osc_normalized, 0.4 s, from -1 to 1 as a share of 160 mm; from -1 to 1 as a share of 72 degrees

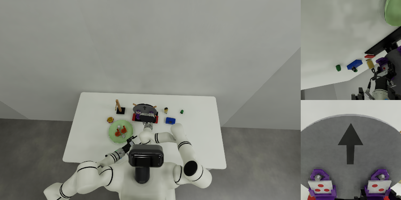R 453 -43 100, 76 -11 -64, -14 -99 0, 45. L 245 53 177, 63 -65 -43, 78 53 33, 47. Camera -86 -41 1330, 49 0 -87, -2 -100 -1

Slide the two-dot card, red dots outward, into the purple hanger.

[-0.018, 0.000, 0.020, 0.000, 0.000, 0.003, -1.00, 0.000, 0.000, 0.000, 0.000, 0.000, 0.000, -0.59]
